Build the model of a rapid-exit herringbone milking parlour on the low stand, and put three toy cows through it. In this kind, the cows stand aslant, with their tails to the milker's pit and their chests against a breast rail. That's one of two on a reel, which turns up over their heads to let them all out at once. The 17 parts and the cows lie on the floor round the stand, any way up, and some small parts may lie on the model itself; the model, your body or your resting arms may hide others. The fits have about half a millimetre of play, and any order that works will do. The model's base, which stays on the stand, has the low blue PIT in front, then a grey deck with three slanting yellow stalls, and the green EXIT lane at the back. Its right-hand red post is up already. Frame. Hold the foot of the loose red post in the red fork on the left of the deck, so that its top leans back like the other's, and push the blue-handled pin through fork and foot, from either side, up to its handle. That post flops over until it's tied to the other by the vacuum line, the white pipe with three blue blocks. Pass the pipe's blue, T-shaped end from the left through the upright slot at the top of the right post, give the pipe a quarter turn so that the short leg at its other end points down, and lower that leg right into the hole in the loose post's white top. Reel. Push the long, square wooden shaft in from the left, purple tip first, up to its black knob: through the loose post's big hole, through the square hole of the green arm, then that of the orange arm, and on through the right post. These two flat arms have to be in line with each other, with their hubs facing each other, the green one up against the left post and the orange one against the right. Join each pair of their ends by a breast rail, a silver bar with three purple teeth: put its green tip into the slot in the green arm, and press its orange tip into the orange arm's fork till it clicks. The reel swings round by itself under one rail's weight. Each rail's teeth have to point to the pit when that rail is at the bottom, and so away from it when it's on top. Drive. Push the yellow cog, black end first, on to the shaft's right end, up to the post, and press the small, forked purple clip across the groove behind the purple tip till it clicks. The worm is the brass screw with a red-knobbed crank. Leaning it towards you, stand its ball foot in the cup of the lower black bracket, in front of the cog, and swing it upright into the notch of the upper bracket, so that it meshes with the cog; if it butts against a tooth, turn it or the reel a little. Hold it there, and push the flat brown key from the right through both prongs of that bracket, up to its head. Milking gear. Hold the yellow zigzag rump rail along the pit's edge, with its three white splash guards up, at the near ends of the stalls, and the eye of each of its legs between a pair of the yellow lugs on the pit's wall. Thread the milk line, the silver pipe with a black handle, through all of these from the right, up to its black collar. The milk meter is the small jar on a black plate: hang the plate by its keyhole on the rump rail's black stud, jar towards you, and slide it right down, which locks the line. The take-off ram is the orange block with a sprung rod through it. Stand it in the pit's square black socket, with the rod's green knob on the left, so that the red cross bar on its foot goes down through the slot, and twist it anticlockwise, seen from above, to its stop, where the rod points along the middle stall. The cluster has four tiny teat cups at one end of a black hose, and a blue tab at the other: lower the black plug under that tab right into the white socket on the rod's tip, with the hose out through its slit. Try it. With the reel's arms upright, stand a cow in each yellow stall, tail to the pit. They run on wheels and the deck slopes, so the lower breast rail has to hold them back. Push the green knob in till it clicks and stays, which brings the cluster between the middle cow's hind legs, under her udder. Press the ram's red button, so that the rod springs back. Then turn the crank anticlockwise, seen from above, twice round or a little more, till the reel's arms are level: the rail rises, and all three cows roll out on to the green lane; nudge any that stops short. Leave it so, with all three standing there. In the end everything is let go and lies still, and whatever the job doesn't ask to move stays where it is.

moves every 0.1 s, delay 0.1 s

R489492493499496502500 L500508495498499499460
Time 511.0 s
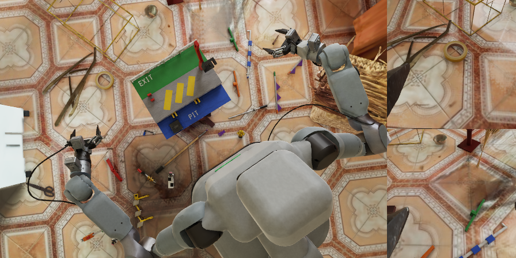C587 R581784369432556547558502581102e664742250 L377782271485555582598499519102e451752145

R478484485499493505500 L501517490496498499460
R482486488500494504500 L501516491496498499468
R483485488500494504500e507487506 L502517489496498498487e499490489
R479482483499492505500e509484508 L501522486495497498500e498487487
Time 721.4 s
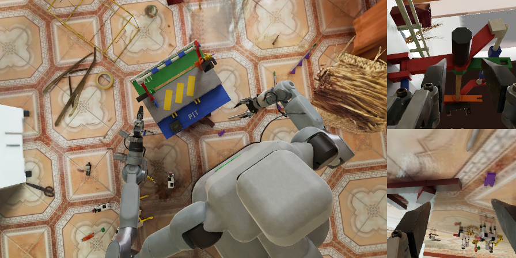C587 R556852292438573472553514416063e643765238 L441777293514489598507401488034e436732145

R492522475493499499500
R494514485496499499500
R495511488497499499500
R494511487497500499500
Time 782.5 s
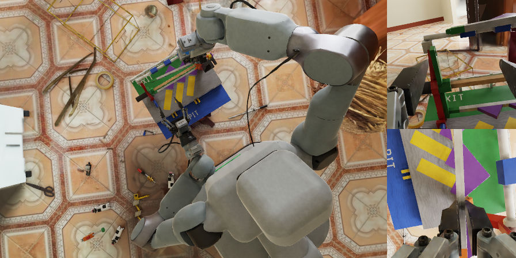C587 R496749331481598495460497592008e575626298 L468754295452505587587512547070e452760156

R494506501501495499493e504512516
R493505499500496500493
R494504500500495500493
R495505501501495500493
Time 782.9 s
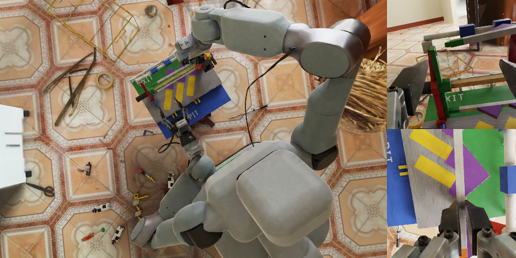C587 R495752331484598494453497588008e575630302 L468754295452505587587512547070e452760156

R495505501501496500493e501509511
R496503501e505509511
R496499500
R497498500
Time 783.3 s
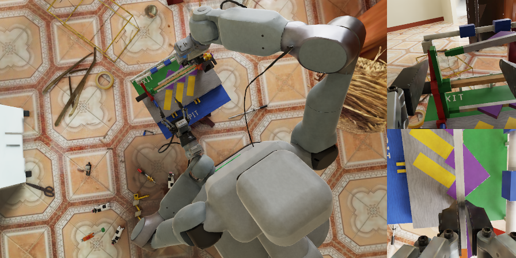C587 R494754332485599494449497586008e575632305 L468754295452505587587512547070e452760156

R498498501
R498498501
R498498501
R498498501
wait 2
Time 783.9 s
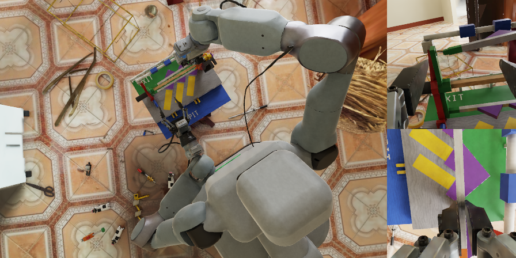C587 R494754332484599494449497586008e575632305 L468754295452505587587512547070e452760156

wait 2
R497501500
R495503500
R494504499500500501493
R496503499e501504505
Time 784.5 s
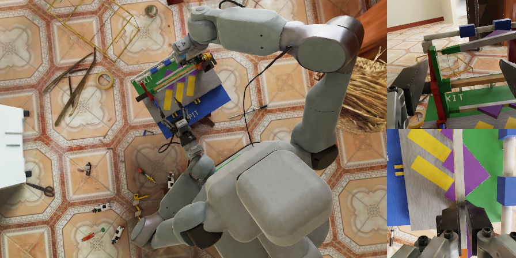C587 R493754332484598494449496586008e574633305 L468754295452505587587512547070e452760156

R499501498e502503504
hold
hold
hold
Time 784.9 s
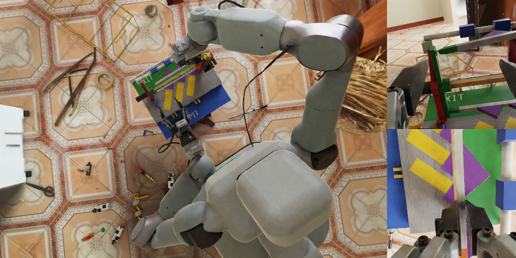C587 R492754332483598494449496586008e575634306 L468754295452505587587512547070e452760156

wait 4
R498501499
R496501498
R495501497
R494500497499501500493
R494500498
R495501498
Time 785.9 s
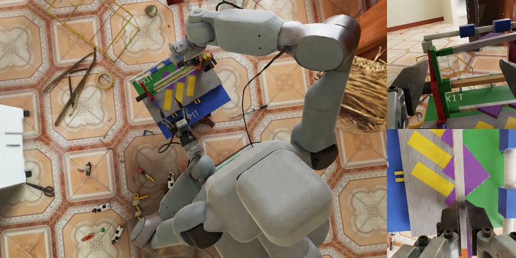C587 R490755330483598494450497586008e574634306 L468754295452505587587512547070e452760156

R497502498499500501493
R499504499499499502493
R500506500498500503493e509508510
R501506500498500503493e510508510
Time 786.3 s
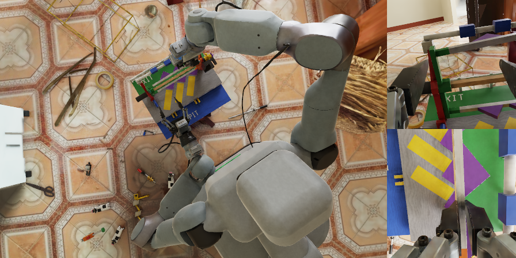C587 R489756330481598493450497586008e574635308 L468754295452505587587512547070e452760156

R500506500498500503493
R500506499498499503493
R501507499498500503493
R502508499498500502493
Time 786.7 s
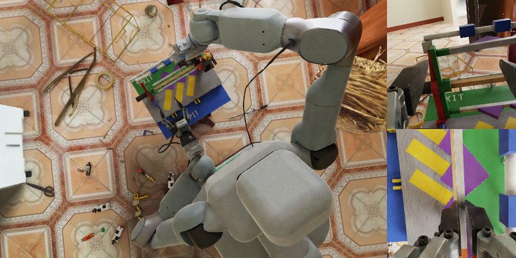C587 R489758330476597490450496586008e577638311 L468754295452505587587512547070e452760156

R502505499
R502503500
R502502500
R502502500
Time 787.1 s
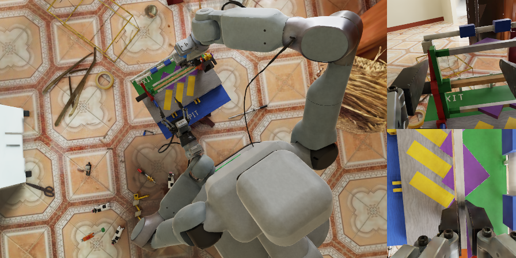C587 R489759330475596489450497586008e578639312 L468754295452505587587512547070e452760156

R502502500
R501502500
R501502500
R501501500
R501501500
R501502500
R501502500
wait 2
R500501502496500498493
R498501504492500495493
R495501508492500495493
R494501509494501496493
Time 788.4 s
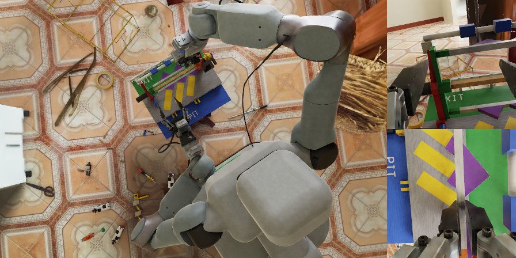C587 R489759330479596481449506586008e575641313 L468754295452505587587512547070e452760156

R497501506497501498493
R499501503e500506505
Re502504504
hold
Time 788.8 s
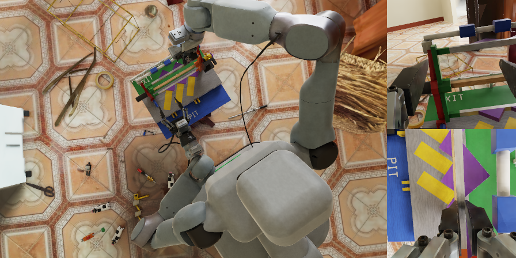C587 R488759332482596477450511586008e572644315 L468754295452505587587512547070e452760156

hold
R499501499500500500514
R499501499500500500509
R500500500500500500506
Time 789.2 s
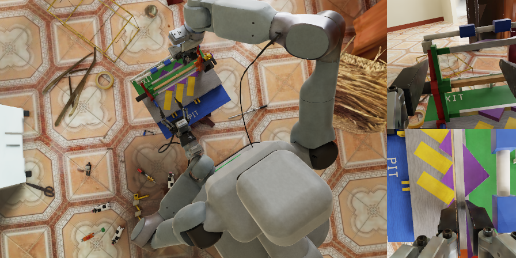C587 R488760332482596477450511586013e572644315 L468754295452505587587512547070e452760156

R498497501
R498497500
R498497500
R499498500
hold
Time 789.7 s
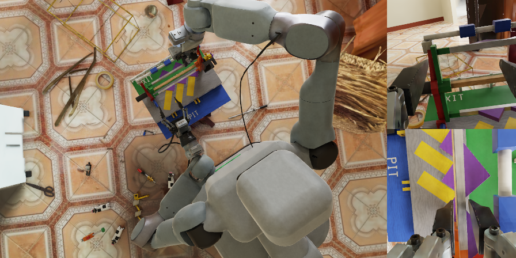C587 R488760332482596477450511586016e572644315 L468754295452505587587512547070e452760156

hold
hold
R502486504500500500540 L496507495499500500494
R505472508500500500540 L492514490498500500494
R504471511501501501531 L492515490498500500495
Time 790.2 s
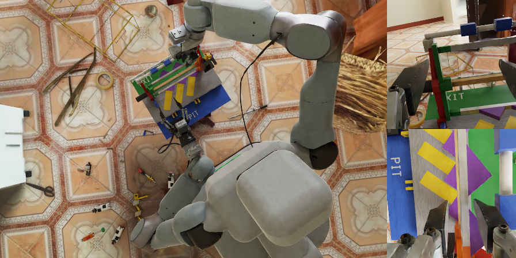C587 R489756332482596477450512586036e574643314 L467755294452505587587512547067e451758155

R511475511501508503512 L491518489497500499500
R519475512500514505500 L488523485496500498500
R518482508500511504500 L490518488496499499500
R520488506500512504500 L490519487496499499500
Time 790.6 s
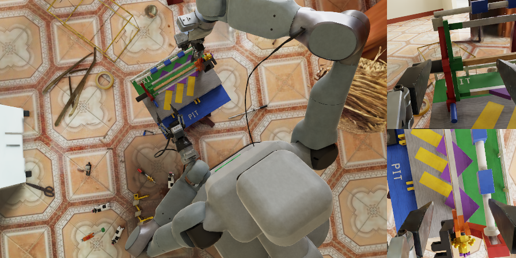C587 R493745337474595480460508591057e585638312 L464763289452510587587512547064e448752149

R526487508500516505500 L487523483495499498500
R534492513501517506500e546488485 L485528480494499497500
R534500511502516506500e542489483 L486527481495499497500
R525504506501510503500 L491517488496499499500e500489489
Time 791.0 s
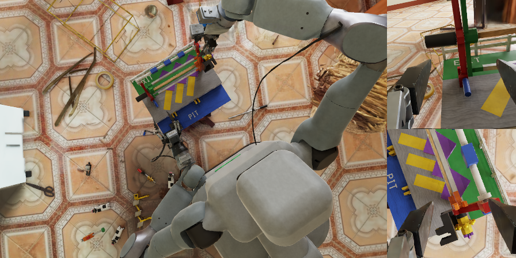C587 R503740342462592489482504598057e601635308 L459772282451518585587511548064e445745144

R523510505500508503500 L492515489496499498500e501492491
R526514510501511504500e525499491 L491517487496498497500
R528515509501511504500e522497489 L491517487496498498500
R527518508502509503500 L491517487496498497500
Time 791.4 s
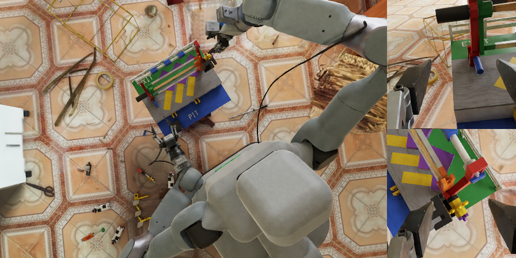C587 R512743346455589497497501600057e612635305 L456779277450524583587511549064e444740141

R528523509501510503500 L490518486495498496500
R527524507500510504500 L490518486495498496500
R525525507501508504500 L491517487495497496500
R525527507501507503500e518511500 L491518486494496495500
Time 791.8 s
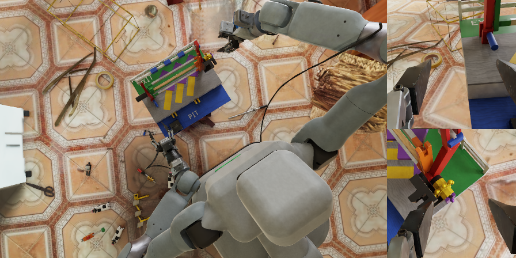C587 R523752351451587507511499599057e623638304 L452787271449533580586509551064e443736139

R524527506501507502500e516511501 L490517486494496495500
R523527507501507502500 L491516486494495495500
R522529507501507502500 L491517486493494494500
R522530507501507502500 L493516487493495493500
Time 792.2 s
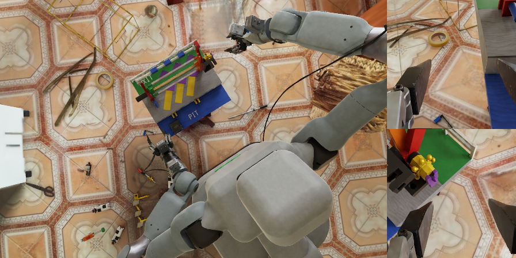C587 R532762355448584514521496598057e630644304 L449795265447545572582506556064e442734138

R522531505501506502500 L492514488493495493500
R523531505501506502500 L492514488493494493500
R522531505501506502500 L492512489494494493500e502502498
R522531506500506502500e516524504 L492514488493495493500
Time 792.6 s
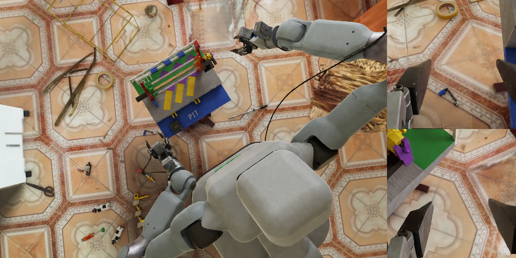C587 R540773358447582522530494595057e636651306 L446803259448559562578504562064e441733138

R523531506500506502500e517525503 L493516487493495492500
R523530508501506501500 L492515488494495493500
R523530508501506501500 L490516488494497494500
R523530509501507502500 L491517487494498494500
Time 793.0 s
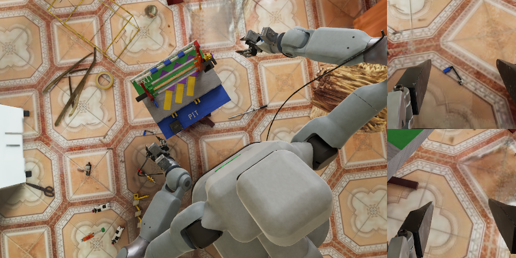C587 R548785361446580528538494592057e642660307 L445810254452571552574500568064e441731138

R524530508501507501500 L490516488494498495500
R524530508500507501500 L490517488495499495500
R524530509500507501500e513526500 L490518488496500495500
R524529510501507501500e514527498 L490519486495500495500
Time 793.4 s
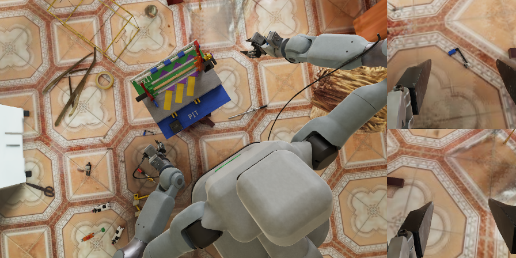C587 R557796365447578534547493588057e646668308 L442818249458579545573499569064e438726138

R523527510501507501500 L491519486496501495500
R524528511501508501500 L490519486497502496500
R524527511501508501500 L490520485496502496500
R525527510500508501500 L491520485496502496500
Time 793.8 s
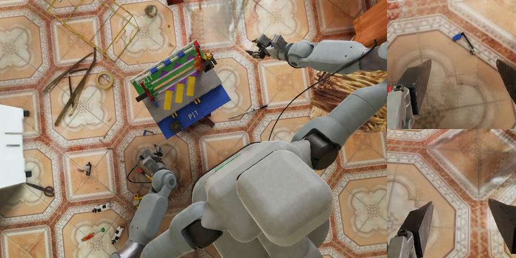C587 R565806369449576540555493583057e650677308 L440825244465583543574496567064e436721137

R525527511500508501500 L490519486496503496500
R525527511500508500500 L491520485496503496500
R526527511500508500500 L489519485496502496500
R526526511500508500500 L490520483496501495500
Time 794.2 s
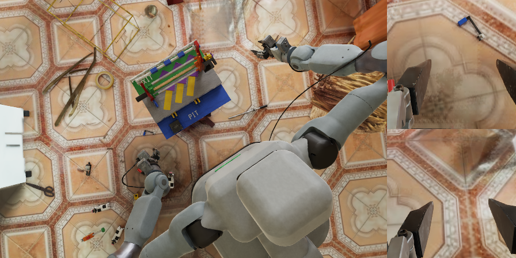C587 R575817374453575547566494575057e650685310 L438834239474588539576494564064e435716137

R527526511500509500500 L489519484496500496500
R527525511500509499500 L490519483494500496500
R528525512499509499500 L491519484494499496500
R527523512499509499500 L490517487495499496500
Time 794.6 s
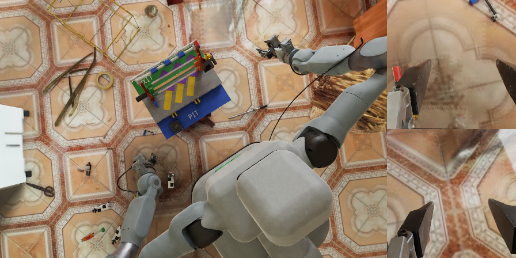C587 R585827379460575552575495565057e645689314 L435842232481592533576493564064e434715137

R527523512499511499500 L490518486495499495500
R527524513498513499500 L489519485494498495500
R525522512498511499500 L490517486494497496500
R524522512500513499500 L489519485493497495500
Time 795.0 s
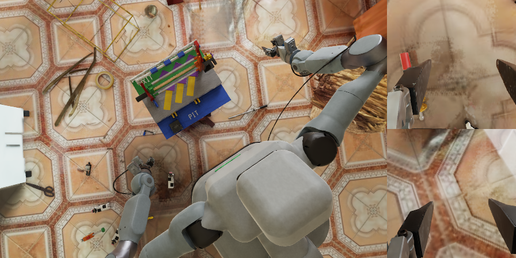C587 R596836384469577556586496551057e641694318 L432849226488596525575493566064e435718138

R524524512500516500500 L488522481491496493500
R514518506499510500500 L488515487494497496500
R513517507500511499500 L487515486494496497500
R516521510500516499500 L489522481491495494500
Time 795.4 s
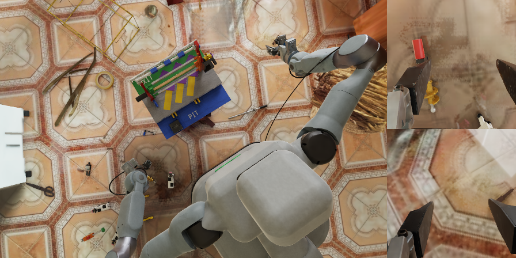C587 R604844388481577561594497534057e636700321 L429856219495599514571494570064e436724139

R514524508500518499500e473519513 L486526477488494493500
R514523509501518500500e471520513 L484525476488493493500
R511522507501517499500 L484521479490494494500e495514519
R513522506501518499500 L485519481490494495500e486502525
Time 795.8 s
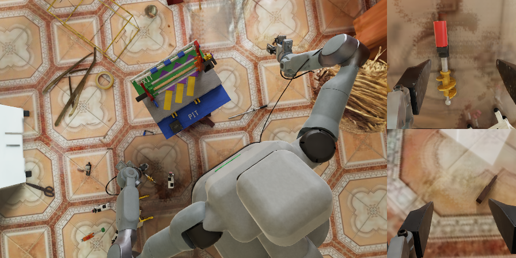C587 R609853392498577564600497507057e625708326 L426866210506600498565498576064e437732144

R507520506502518500500 L490510490494497498500
R507520507502518500500 L493503496
R505512505497514498500 L499500498
R504503505497506497500 Le493491506
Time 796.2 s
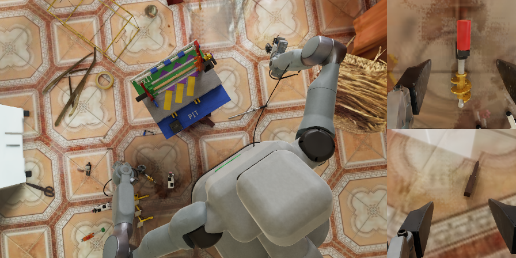C587 R612861393516577561598496479057e613715329 L423869207509599492562501578064e434733149

R502499504 Le493491506
L497499499
hold
hold
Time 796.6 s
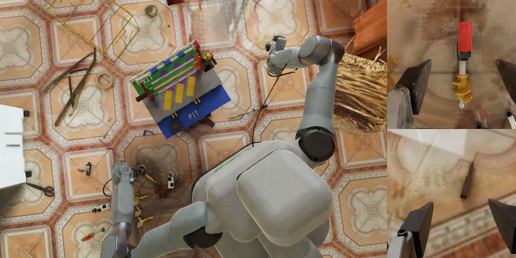C587 R613861394519578560597495475057e612716329 L423869207509599492562501578064e432731150

hold
hold
hold
hold
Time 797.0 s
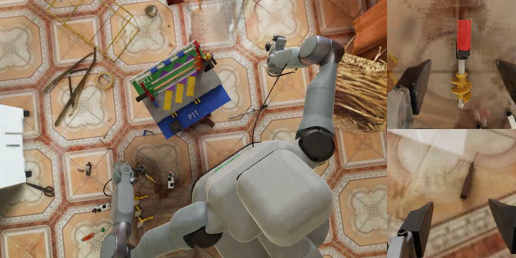C587 R613861395520578560597495475057e612715329 L423869207509599492562501578064e432731151

hold
hold
R489490493499493500500
R476479488498487499500
R468471484497484498500
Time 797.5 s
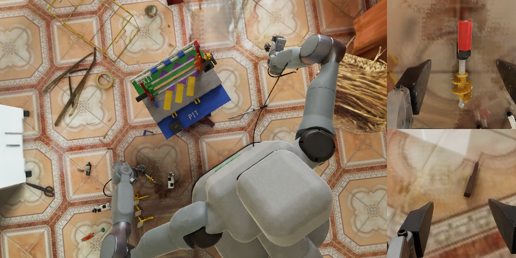C587 R610859393516578560598493483057e612712330 L423869206509599492562501578064e432731151

R464469481496482498500e517466500
R464468480495482498500e519465497
R464468479495484499500
R459466481496482499500
